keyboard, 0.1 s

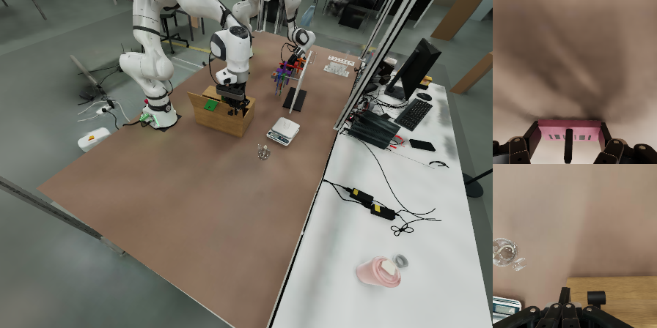R -8 632 781, 0 100 0, -93 0 36, 0. L 355 857 1562, -56 74 -36, 54 0 -84, 68. Camera 868, 5 81 59, 100 -7 0

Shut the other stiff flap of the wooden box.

R> d4 r2 w9 L> a5 r12 s6 k2 e1 l1 x40
